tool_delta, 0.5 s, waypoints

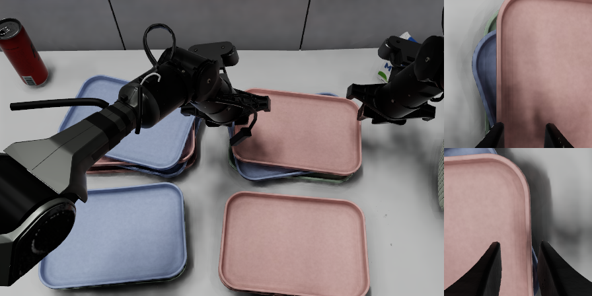R 253 630 428, -18 94 29, 96 23 -16, 23. L 19 622 417, 30 91 28, 95 -27 -13, 23. Camera 724, -1 87 50, 100 1 0

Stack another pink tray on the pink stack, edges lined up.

R493509546501499498501 L486478549503501501501
